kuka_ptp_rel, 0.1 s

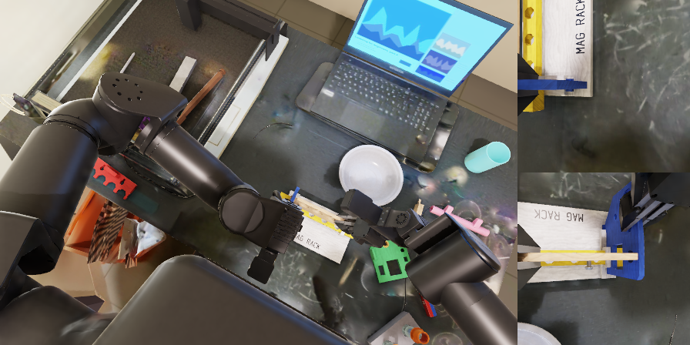R joints -45 -53 77 -112 -18 38 44, 355 -116 109, -3 47 -88, 100 5 -1, 8. L joints -64 27 -113 -114 -50 16 -74, 297 16 94, 25 1 -97, -5 100 0, 8. Camera 166 16 899, 24 13 -96, 49 -87 0

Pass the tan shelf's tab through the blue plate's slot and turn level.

R: PTP_REL {A1 -0.01, A2 -0.11, A3 0.01, A4 -0.18, A5 -0.03, A6 -0.03, A7 -0.06}
R: GRIP(0.0)
L: GRIP(0.0)
